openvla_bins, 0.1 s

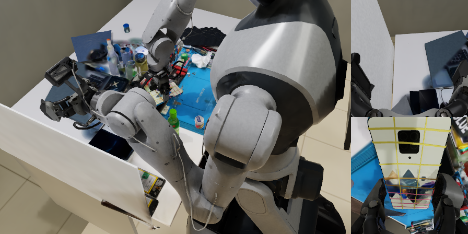R -59 -92 1086, 0 63 78, -55 -65 53, 73. L -308 -65 728, -85 -23 47, 48 -68 55, 121. Camera 868, 0 -62 -78

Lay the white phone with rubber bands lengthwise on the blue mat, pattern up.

136 127 130 127 120 119 120 128 128 128 128 128 128 255
